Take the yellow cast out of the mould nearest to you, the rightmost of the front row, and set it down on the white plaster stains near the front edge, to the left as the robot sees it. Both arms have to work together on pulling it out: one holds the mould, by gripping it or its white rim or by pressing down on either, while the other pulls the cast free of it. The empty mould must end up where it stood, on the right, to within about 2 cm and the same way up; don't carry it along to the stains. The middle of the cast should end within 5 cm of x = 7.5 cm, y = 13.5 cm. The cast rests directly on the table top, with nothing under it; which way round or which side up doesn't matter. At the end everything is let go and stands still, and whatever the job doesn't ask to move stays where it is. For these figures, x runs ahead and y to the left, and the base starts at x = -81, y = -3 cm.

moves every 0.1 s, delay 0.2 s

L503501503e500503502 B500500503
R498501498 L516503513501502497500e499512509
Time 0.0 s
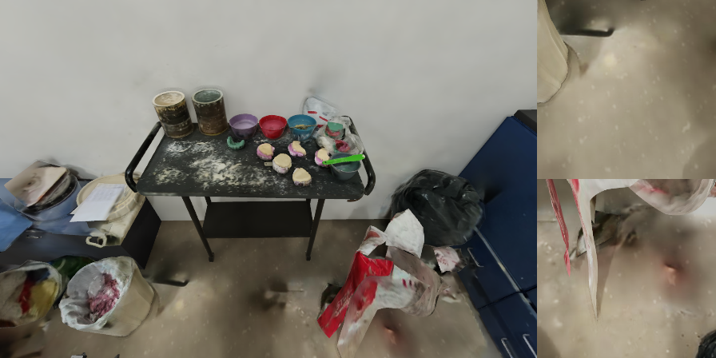C547 R611695266501577564600501498084e618606142 L383694269502577564600501496084e381607144 E500546

R498501498 L530505524502503494500e499522516
R498500499 L544505535502505491500e499532526
L556504544502507489500e499540535
L567501552503508489500e500545544
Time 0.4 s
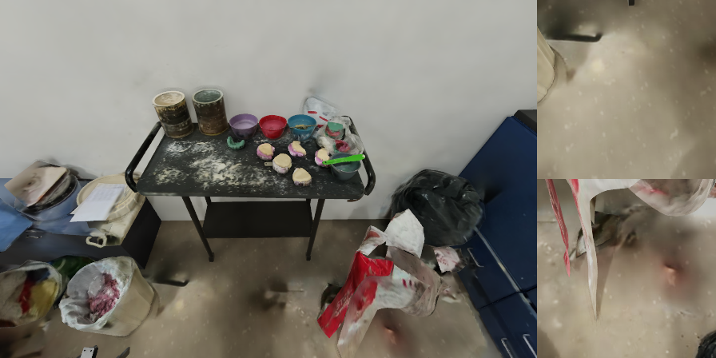C547 R611695266501577564600500498084e618606142 L390695275507576564600496494084e381613149 E500546

L578496558503511488500e502548554
L586488561503514487500e504549564
L591478562504516488500e506547573
L595470560505519490500e508542581
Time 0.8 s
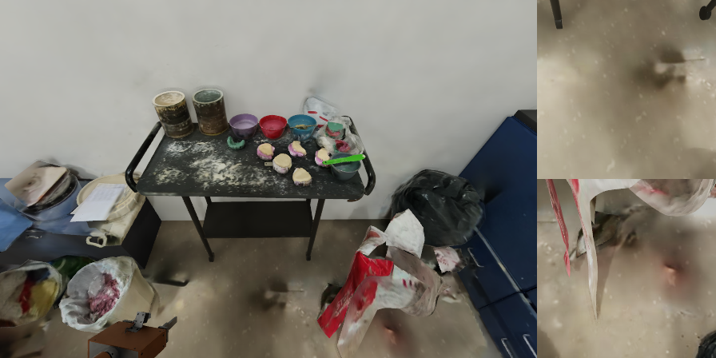C547 R611695266501577564600500498084e618606142 L420696296529572563596478481084e382632168 E500546

L596462555505521492500e510536589
L593454550506522494500e512528595
L588449544507523496500e514518598
L581446537507524499500e517508600
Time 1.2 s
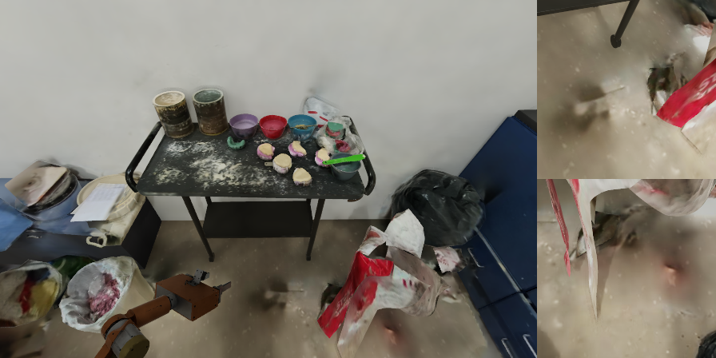C547 R611695266501577564600501498084e618606142 L456686316553564555584467457084e386647197 E500546

L572444531508524502500e518497600
L563444526508522504500e517488596
L553446522508521506500e517479591
L542448519509519507500e516472584
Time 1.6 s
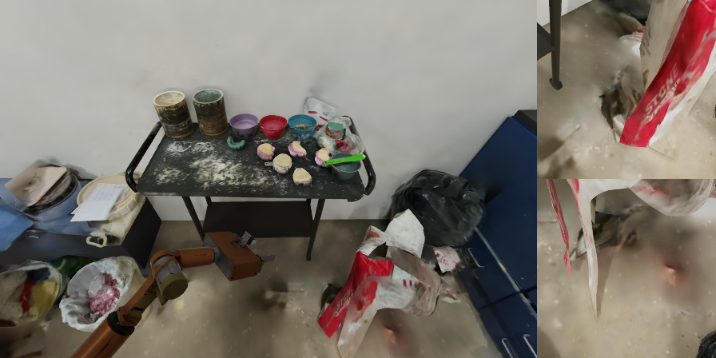C547 R611695266501577564600501498084e618606142 L494662331573558536560471425084e394651242 E500546

L532452516509517508500e514467575
L525457514508515509500e514465566
L518461513508512509500e512464556
L512467511507510508500e509467546
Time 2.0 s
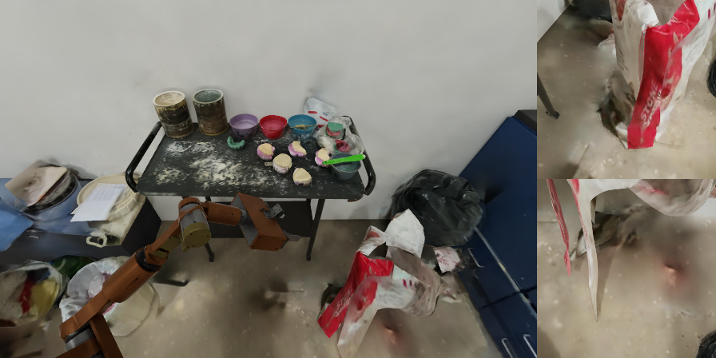C547 R611695266501577564600501498084e618606141 L511642337574563522539486409084e401640276 E500546

L508474509506508506500e507471535
L505480507504505505500e505478525
L502488504502503503500e503486515
L501494503e501494506
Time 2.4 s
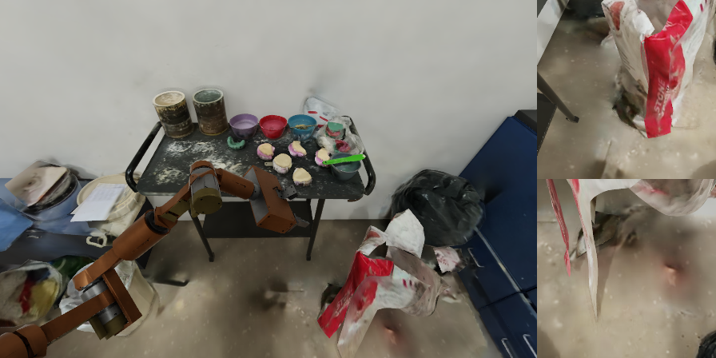C547 R611695266501577564600501498084e618606141 L516630341570569517526497404084e405628293 E500546

L501498502
hold
hold
hold
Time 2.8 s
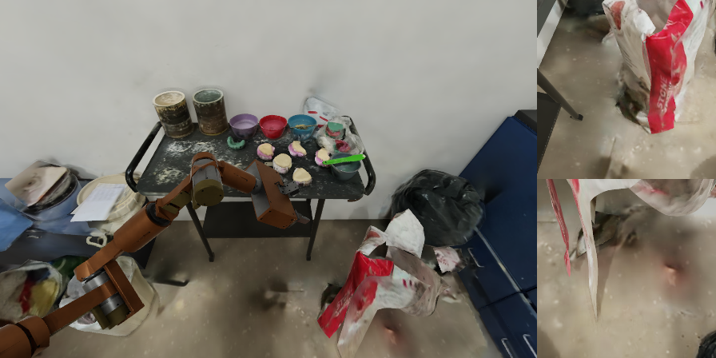C547 R611695266501577564600501498084e618606141 L517627342570570517525499403084e405625296 E500546

R497501502e499502501
R489501507501499500500e496507504
R478501516503499501500e490515508
R467501524504499501500e485522513
R458498531505498501500e481527517
R450493538507497501500e477530521
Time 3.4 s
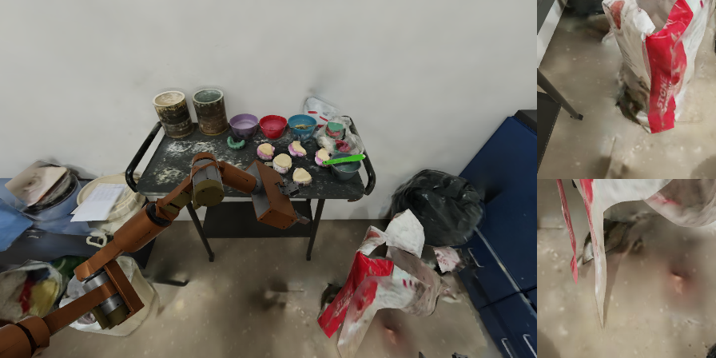C547 R604695271500575566600501500084e615611144 L517628342569570517525499403084e405625296 E500546

R444488544508497501500e473532525
R439480549510497500500e471533530
R437471552512497500500e469532532
R436463552513497501500e467529534
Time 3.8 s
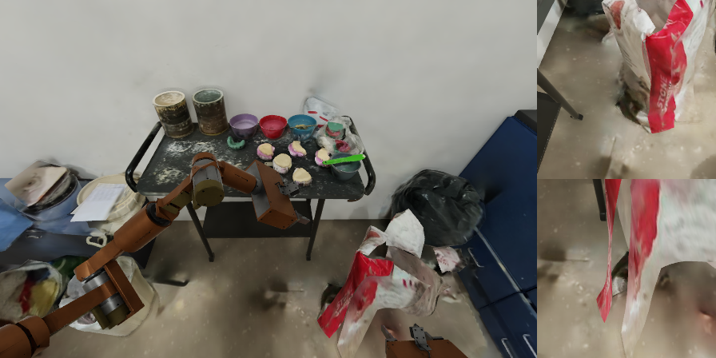C547 R582691288496568574600502504084e605623154 L517628342569570517525499403084e405625296 E500546

R436455551514498501500e467527536
R439447549515498500500e467524537
R444441545515498500500e468520537
R449439539515499501500e471516535
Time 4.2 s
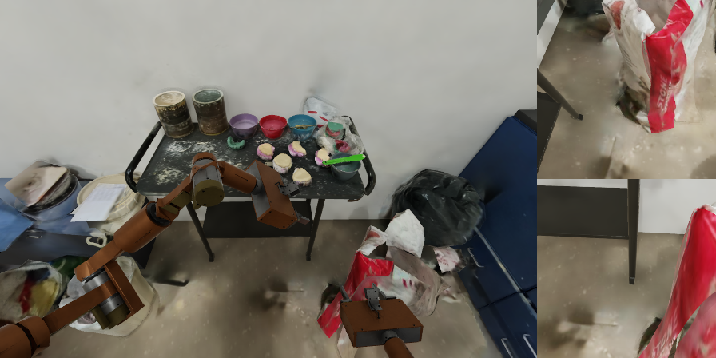C547 R555674310493552585600501507084e591635169 L517628342569570517525499403084e405625296 E500546

R455440532515500501500e473512531
R463444525513500501500e476508527
R470452518511499501500e481506522
R479464512508500500500e487504516
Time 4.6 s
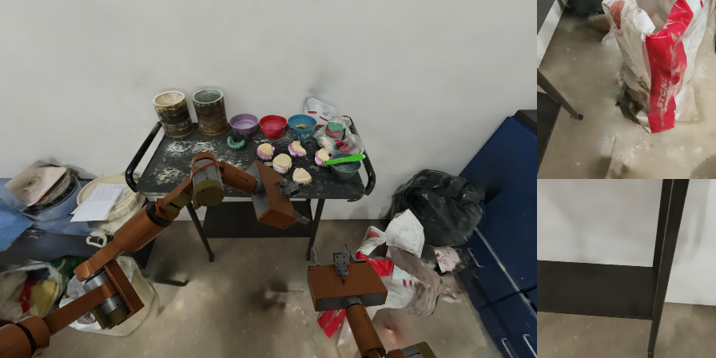C547 R535649326492532594600500509084e580642183 L517628342569570517525499403084e405625296 E500546

R489479507505500500500e492502510
R496492503e497501503
hold
hold
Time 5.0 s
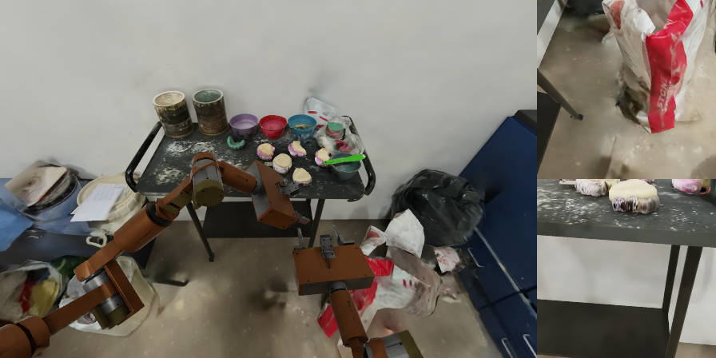C547 R527636330491521597600499509084e575643189 L517628342569570517525499403084e405625296 E500546

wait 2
B505500500
B510501500
B515501500
B518501500
B518501500
B518501500
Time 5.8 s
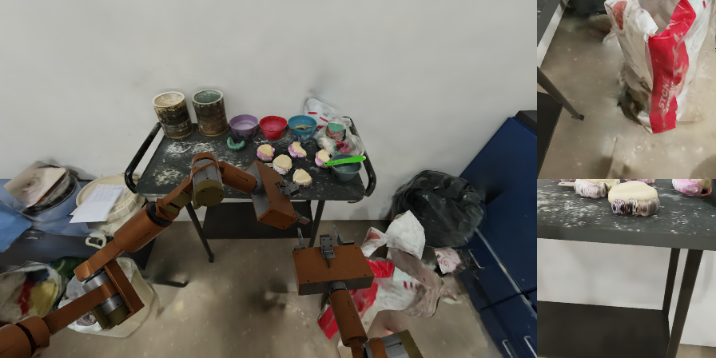C546 R528634332492521597600499509084e575642191 L519626343570570516524499403084e407623299 E500546

B518501500
B518501500
B519502500
B519502500
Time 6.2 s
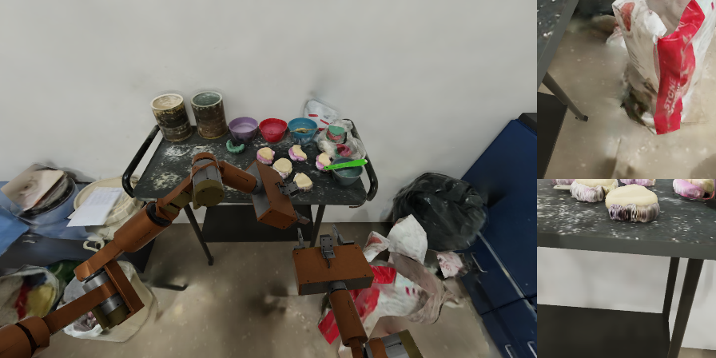C546 R531632337491521597600499510084e579639196 L521624348569570517525499403084e410621303 E500546

B519502500
B518502500
B518502500
B518502500
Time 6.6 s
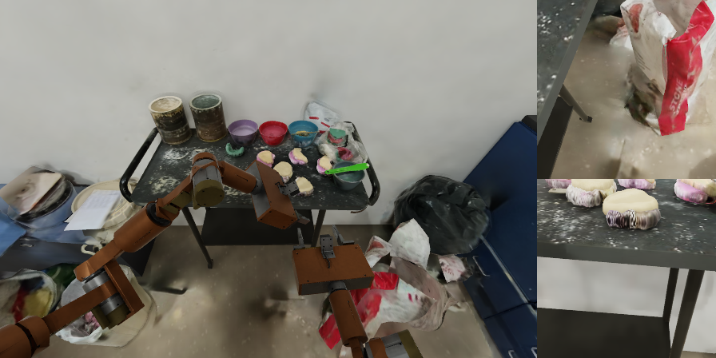C547 R530633331490521597599499510084e580641190 L520626342569570517526499403084e409623296 E500546

B518502500
B519502500
B519502500
B519502500
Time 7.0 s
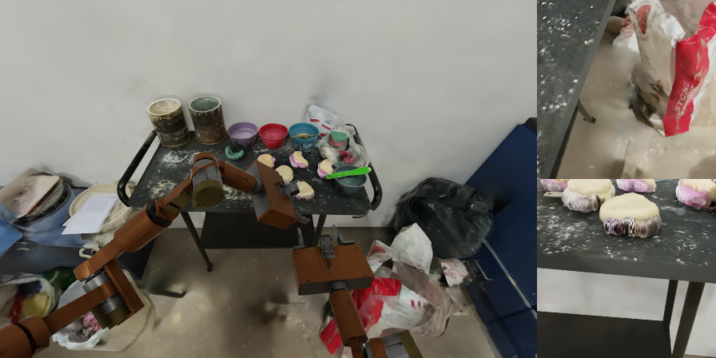C546 R530634331491521597600499509084e577641190 L520626342569570517524499403084e409623297 E500546

B518502500
B518502500
B518501500
B518501500
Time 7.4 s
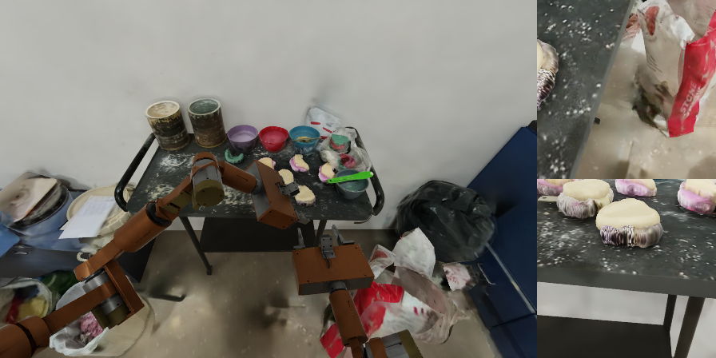C547 R529632334489521597599499511084e580639194 L519624345569570518526499403084e409621298 E500546

B519502500
B519502500
B519502500
B519502500
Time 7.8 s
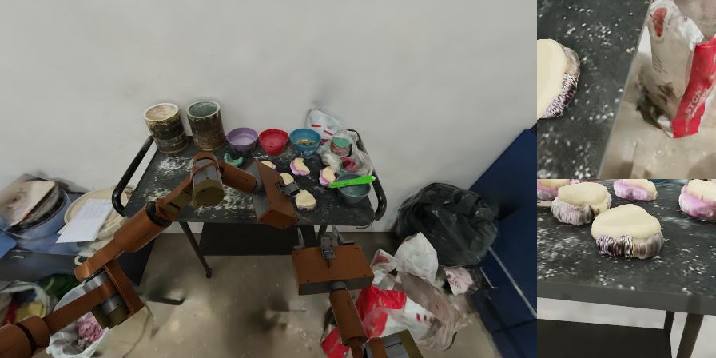C548 R530636330489521597599499511084e580643189 L520628340569570518526499403084e409625293 E500546

B518502500
B518502500
B518502500
B518502500
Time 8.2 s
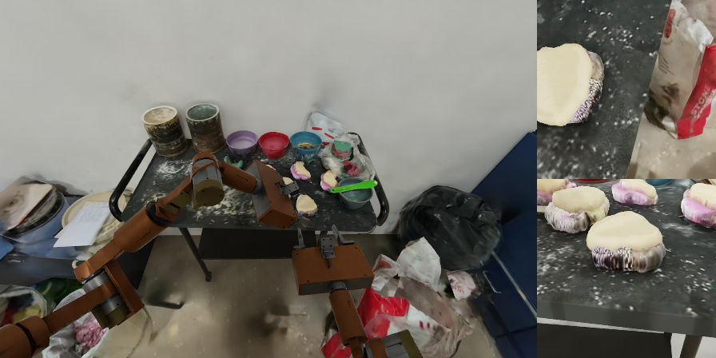C547 R529634333491521597600499509084e576641191 L519626344569570516524499403084e407623299 E500546

B518502500
B519502500
B519501500
B519501500
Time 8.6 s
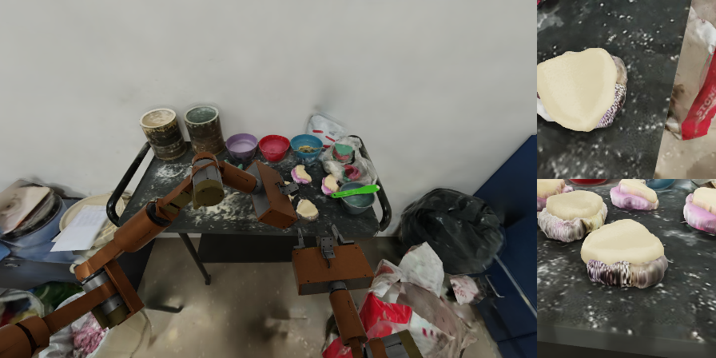C546 R527635334490521597600499510084e576643193 L517627345569570517525499403084e406624299 E500546

B519501500
B513502500
B508502500
hold
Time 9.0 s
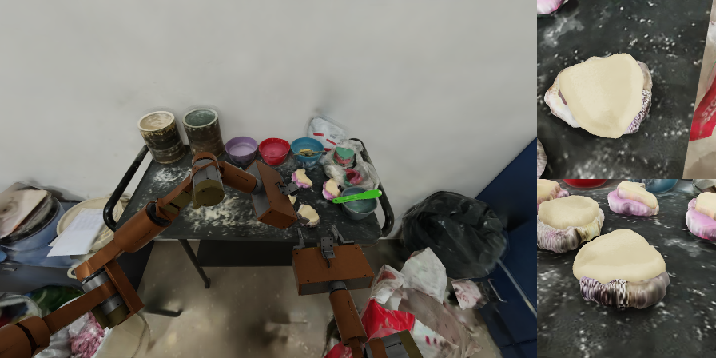C546 R530633331491521597600499509084e577641189 L520625342569570516524499403084e408622297 E500546

hold
hold
hold
R501505503499498500490 L502504502501500500486
R503510506499495500490 L504508504501500500486
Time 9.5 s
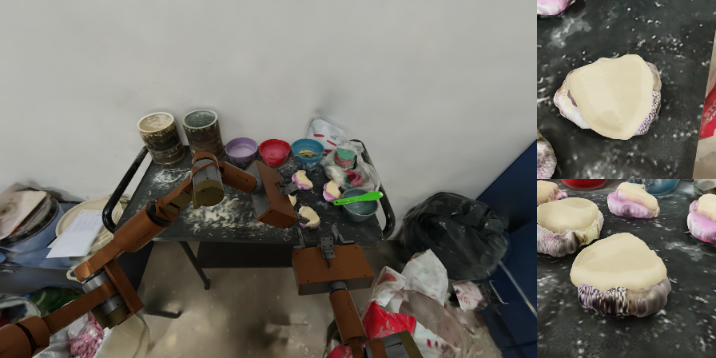C546 R529633332491521597600499510084e578641191 L519625343569570517525499403084e408623297 E500546

R504511507500494500500e543518528 L504510505
R503510507501494500500e543516529 L504510504
R502509508501494499500 L504508503
R502510507500495499500 L503507503
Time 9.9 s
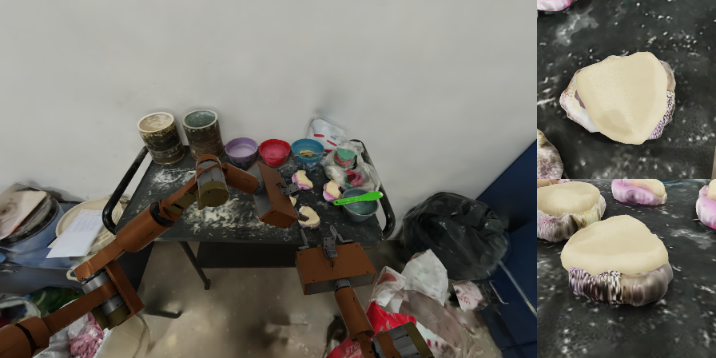C546 R531638334484523596599500516075e589646198 L520629345569570518525500403071e408623297 E500546

R500507505500496500500 L503507503
R500506505500497500500 L503507502
R499505505500497500500 L503506502
R499505505 L503505502
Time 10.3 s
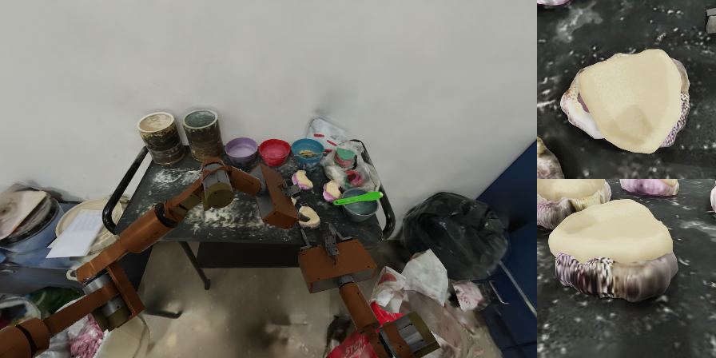C546 R531641337478523595597500523075e599649205 L521632347569570518525500403071e409623296 E500546

R499505505500498499500 L502505502501500501500
R499504504500497500500e512502511 L502504501
R500503504 L502504501
R500503503500499499500 L502503501
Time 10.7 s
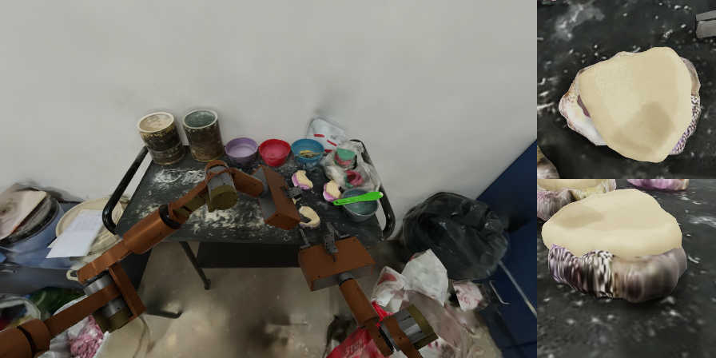C546 R530643339474523594596500527074e603649209 L523634348568571519525501403071e409623296 E500546

R499502502 L501503500
R499501503 L501503500
R499501503 L501503501
R499501503 L501502501
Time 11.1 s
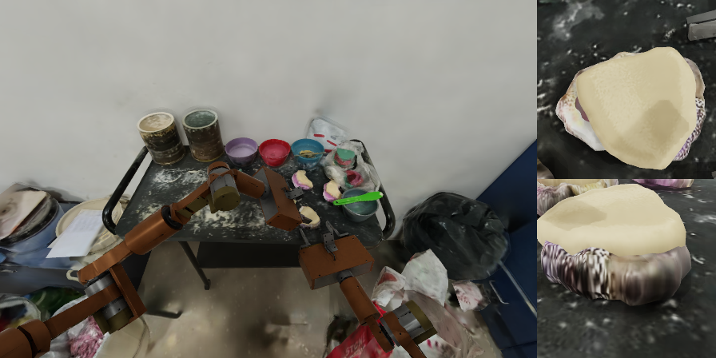C546 R530644340473523594596500528074e605650211 L523635348568571519525501403071e410624296 E500546

R499501503 L501502500
R499501503 L501502500e496498503
R499501503 L501503501e496498503
R499502502 L502503499
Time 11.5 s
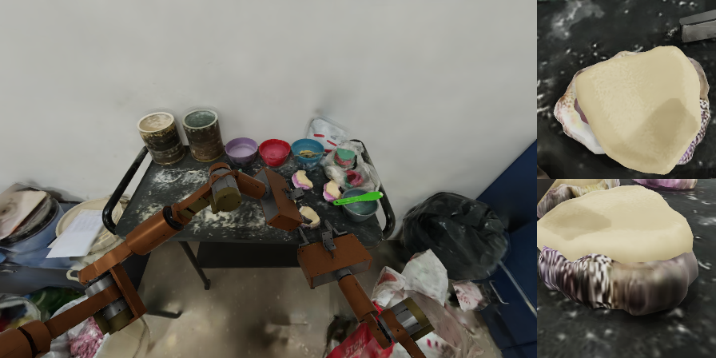C546 R529644341473522594596500528074e604650212 L524636348568571518525501403071e410624296 E500546

R499502502 L501502500
R499501503 L501502501
R499501503 L501503501
R500502503 L501502500
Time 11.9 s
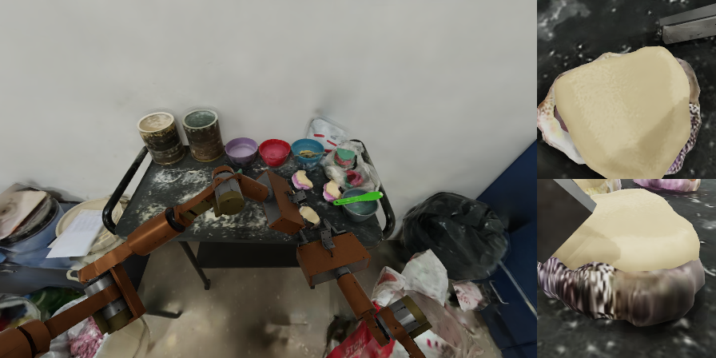C546 R529644342472522594596500529074e604650213 L525638347568571518524501403071e410623296 E500546

R500502502 L501502500
hold
hold
hold
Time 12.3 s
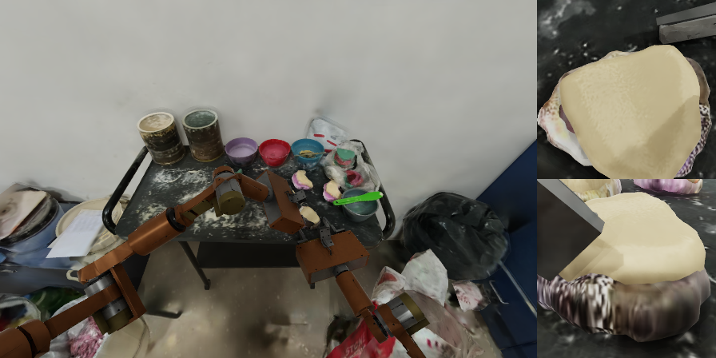C546 R528644344472522594596500529074e604650215 L525639348568571518525501403071e410623296 E500546

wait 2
R500500501500500500495 L502502501
R500500500500500500495 L504502501
R500501500500500500493 L504502501
R500500500500500500493 L504502501
R500500500500500500493 L504502501
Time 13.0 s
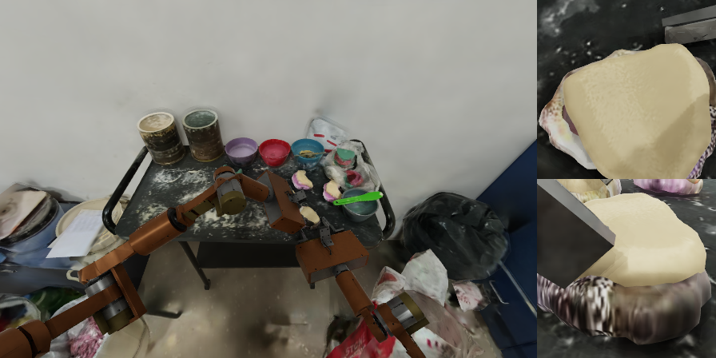C546 R528644344472521594596500529069e604650215 L526640348568571518525501403071e410623296 E500546

R500500500500500500493 L503502500
R500500500500500500493 L503502500
R500501500500500500493 L502502501
R500500500500500500493 L502502501
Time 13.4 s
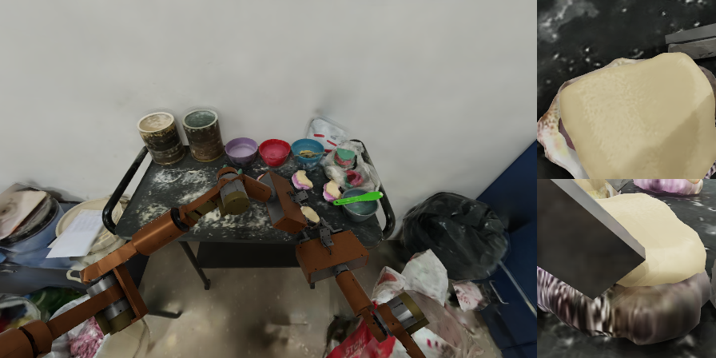C546 R528644344472521594596500529059e604650215 L527640349568571518526500403071e411623296 E500546

R500500500500500500493 L503502500500499500500
R500500500500500500493 L503502500e497497503
R500500500500500500495 L502502500e496497505
R500500500500500500495 L502501500
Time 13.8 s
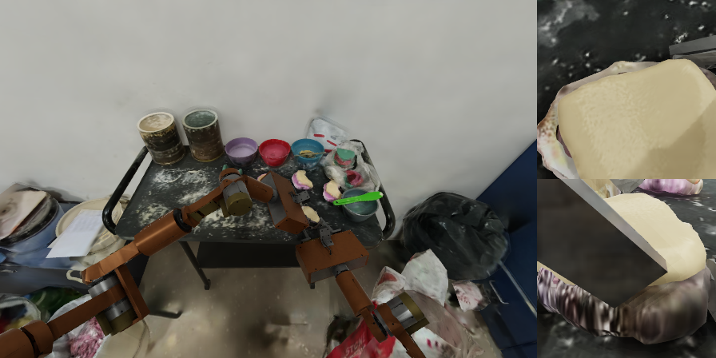C546 R528644344472521594596500529055e604650215 L529641349568571519525501403071e412623296 E500546

R500500500500500500507 L501503501
L502503501
L502502500
L501501500
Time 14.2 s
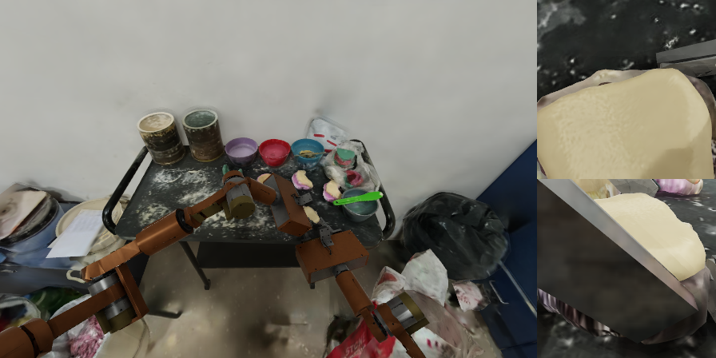C546 R528644344472521594596500529054e604650215 L530642348568571518525501403071e412622296 E500546

hold
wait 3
L500500500500500500495
L500500500500500500495
L500500500500500500490
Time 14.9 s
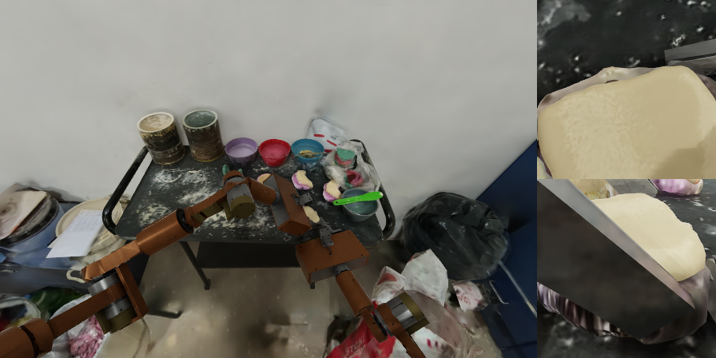C546 R528644344472521594596500529054e604650215 L530643349568571519526501403069e412622296 E500546

L500500500500500500490
L501500500500500500490
L500500500500500500495
L500500500500500500490
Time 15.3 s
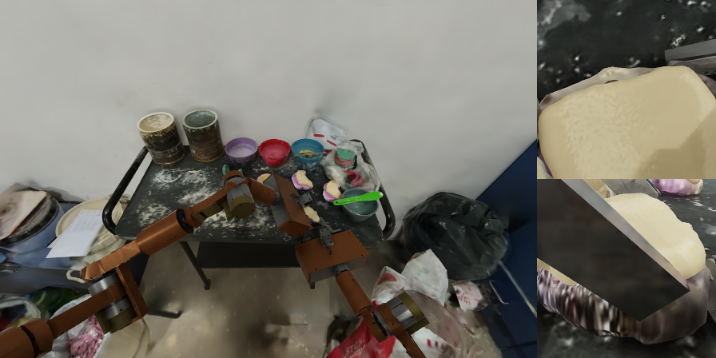C546 R528644344472521594596500529054e604650215 L530643349568571519526501403060e412622296 E500546

L500500500500500500495
L500500500500500500495
L500500500500500500495
L500500500500500500505
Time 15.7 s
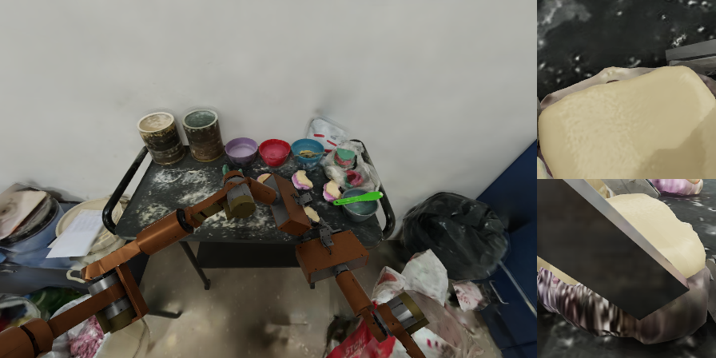C546 R528644344472521594596500529054e604650215 L530643349568571519526501403059e412622296 E500546

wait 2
L500498500
L500495500
L500493500
L500492500
L498490500
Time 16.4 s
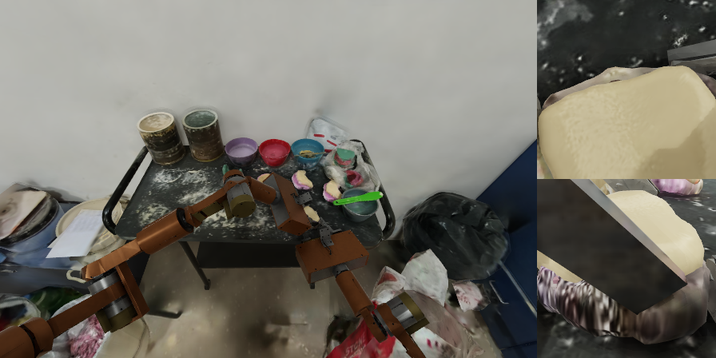C546 R528644344472521594596500529054e604650215 L529642349567571519526501403059e412622297 E500546

L497488499
L496487499
L496487499
L495487499
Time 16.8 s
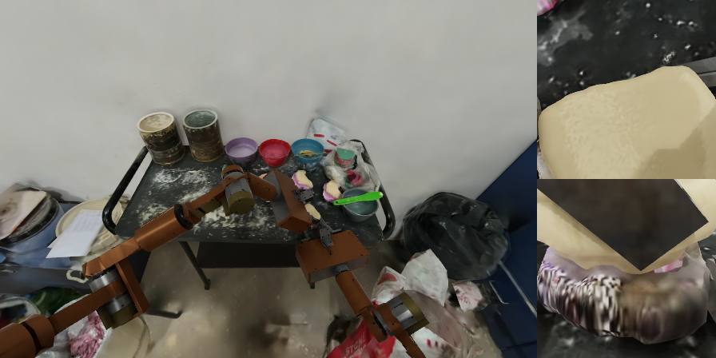C546 R528644344472521594596500529054e604650215 L529638348568571519525501403059e412621298 E500546

L497492499
L497492499
L495489499e494495506
L495487499e494494507
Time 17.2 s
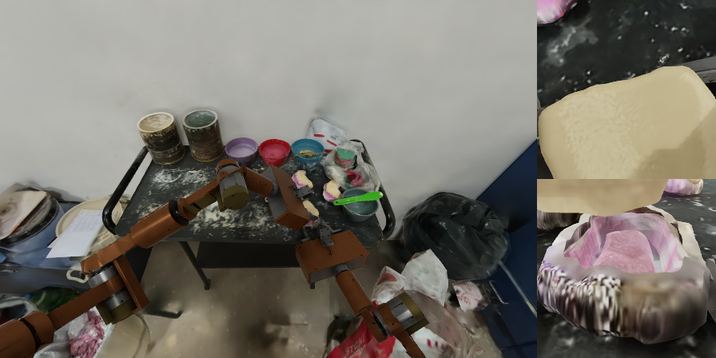C546 R528644344472521594596500529054e604650215 L527633348567572519525501403059e411620299 E500546

L495488499
L495488499
L494487499
L494487499
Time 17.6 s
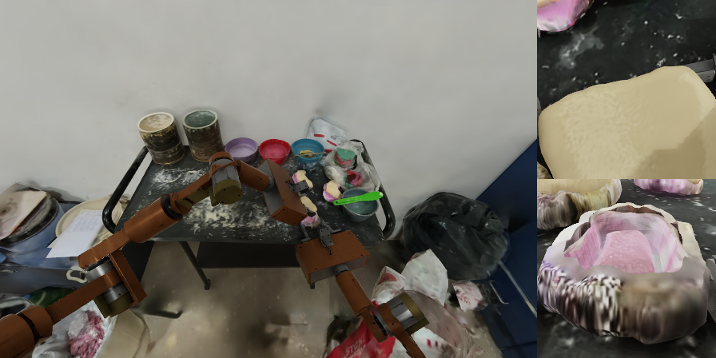C546 R528644344472521594596500529054e604650215 L525628347568571519525501403059e410618302 E500546

L494488498
L496491499
L498496500
hold
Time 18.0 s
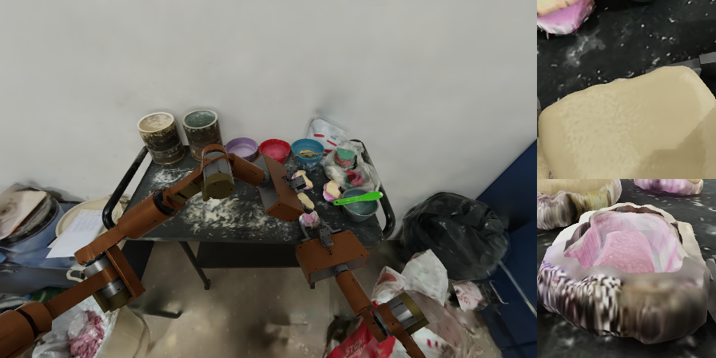C546 R528644344472521594596500529054e604650215 L523623347568571519525501403059e409616303 E500546

hold
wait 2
L482508507499500500500e486505498
L437527522497500502500e453513492
L388542533495499503500e420518483
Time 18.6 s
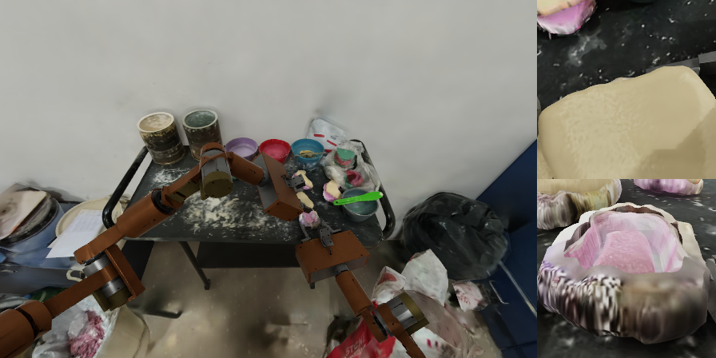C546 R528644344472521594596500529054e604650215 L521622347568571518525501403059e405617303 E500546

L361543531496498503500e403515473
L370532519498499503500e411507469
L414517507e443501478
L466507502e478500490
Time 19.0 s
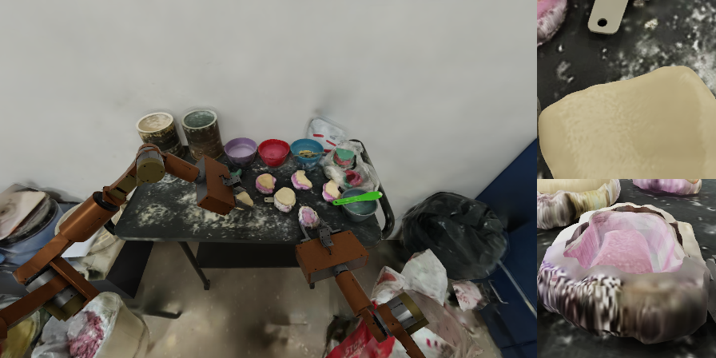C546 R528644344472521594596500529054e604650215 L474638359565575515526497403059e377622296 E500546

L495502500
hold
hold
hold
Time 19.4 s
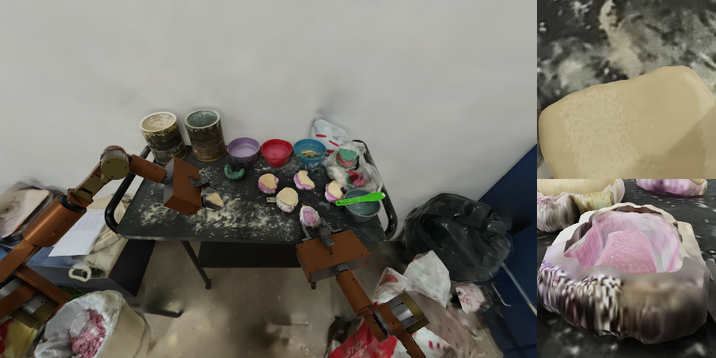C545 R527645348473521594596500528054e601651218 L456641365564575515527497404059e361623295 E500546

R500500500500500500520 L500502500
R500500500500500500520 L500504500
L500504500
L500504500
L500504500
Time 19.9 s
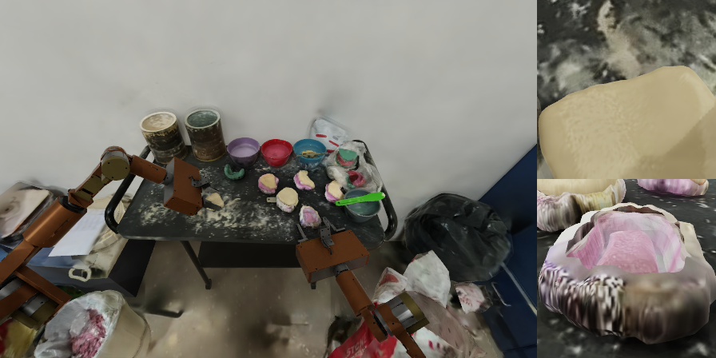C545 R526645348472521594596500528074e601651218 L456641365565575515526497404059e361623295 E500546

L500503500
L500503500
L500503500
L500503500
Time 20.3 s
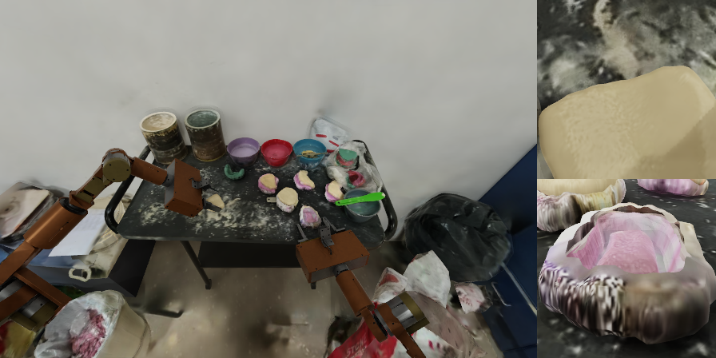C545 R526645348472521594596500528074e601651218 L456643365565575515526497404059e361624294 E500546

L500503500
L500503500
L500503500
L500502500
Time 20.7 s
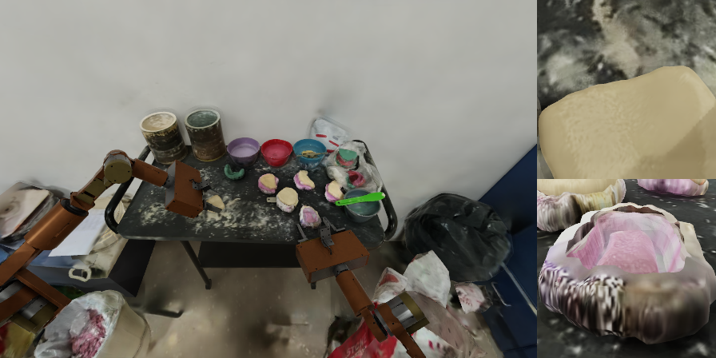C545 R526645348472521594596500528074e601651218 L456644365565575515526497404059e361624294 E500546

L500502499
L500503500
L500503500
hold
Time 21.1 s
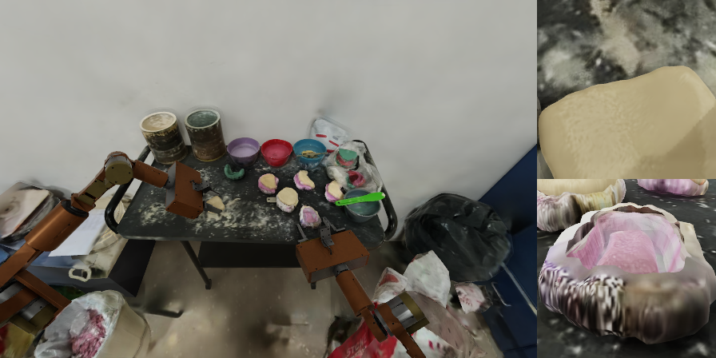C545 R526645348472521594596500528074e601651218 L456645365565575515526497404059e361624293 E500546

hold
hold
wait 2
R502499494 L500501500500500501514
R503498489 L500501500500500501513
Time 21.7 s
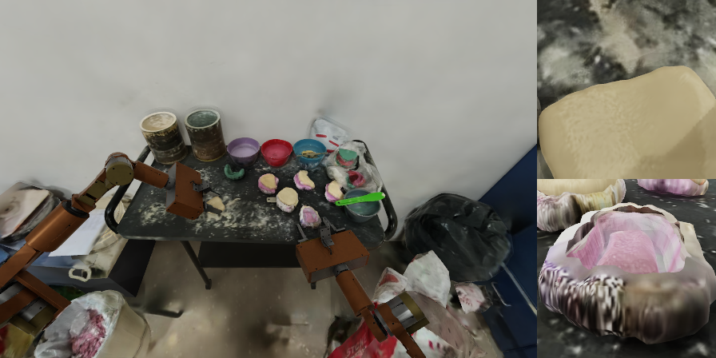C545 R526645348472521594596500528074e602651218 L456645365565575515526497404059e361625293 E500546

R502499492
R502498492 L499497500
R503496490 L498494500
R504496489 L498494499
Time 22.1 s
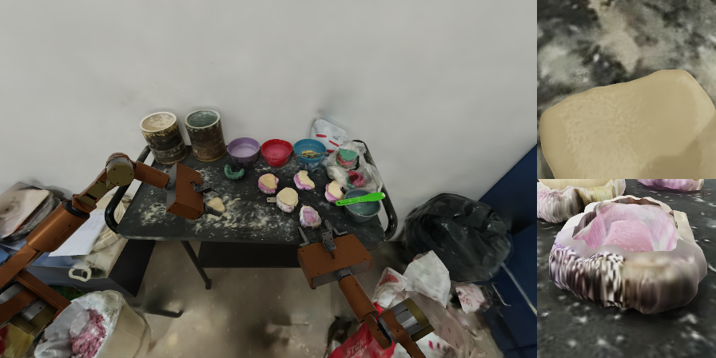C545 R527645345473522594596500528074e602651216 L456646365564575515526497403072e361625293 E500546

R503496492 L499495500
R502495493 L498492499
R502492492 L495489499
R502491492 L495488499
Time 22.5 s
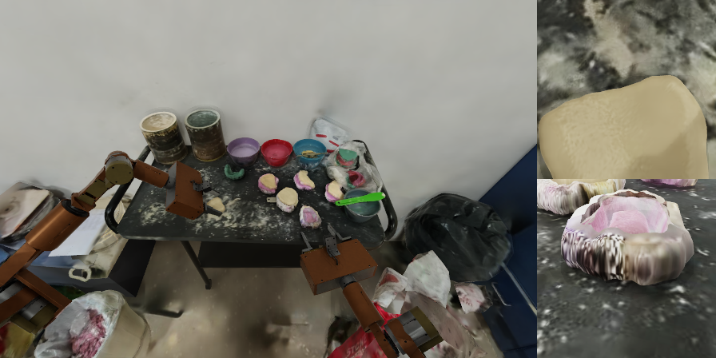C545 R529645341473523593596500528074e604650212 L457644364564575515525497403072e361624294 E500546

R502493494 L496489499
R501492496 L497489499
R501490496 L496488500
R501488497 L495487500
